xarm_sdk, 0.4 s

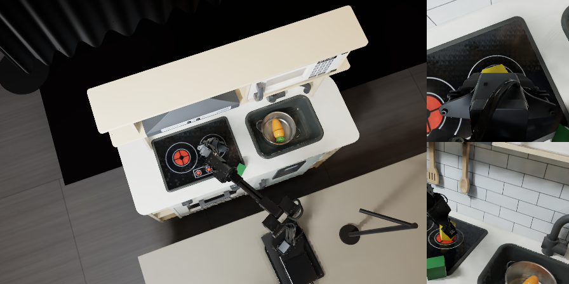R 384 99 96, 45 -22 -86, -45 -89 -1, 38. Camera 65 238 1425, 24 -10 -97, -41 -91 0
arm.set_servo_cartesian([384.5, 98.7, 96.3, -179.6, -30.3, -27.0])
arm.set_gripper_position(622)

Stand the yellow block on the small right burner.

arm.set_servo_cartesian([385.0, 98.2, 91.5, -179.8, -30.3, -27.0])
arm.set_gripper_position(837)
